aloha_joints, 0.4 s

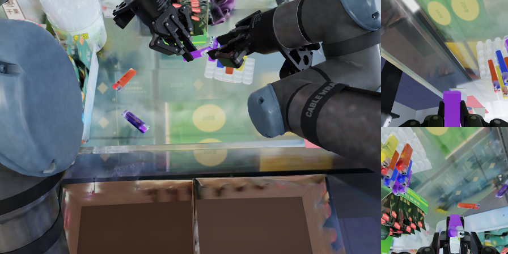R joints -66 -100 -123 -7 115 152, 550 -92 198, 36 61 -71, -86 51 0, 40. L joints -94 -123 -80 -91 52 303, 579 -33 147, -35 -60 -72, 87 -49 -2, 21. Camera 75 -6 751, 46 -3 -89, -4 -100 1
[-1.634, -2.150, -1.390, -1.589, 0.903, 5.292, 0.24, -1.159, -1.746, -2.154, -0.131, 2.000, 2.658, 0.46]

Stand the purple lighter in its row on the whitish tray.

[-1.624, -2.161, -1.381, -1.606, 0.891, 5.338, 0.00, -1.151, -1.749, -2.156, -0.123, 1.996, 2.664, 0.46]
